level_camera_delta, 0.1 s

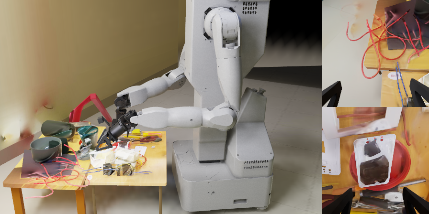R -225 842 1827, -1 100 0, -100 -1 -1, 65. L -294 733 1476, -78 60 -15, -8 15 99, 89. Base. Camera 908, 0 34 94, 100 0 0

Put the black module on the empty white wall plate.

R501500497499500500499 L500500500
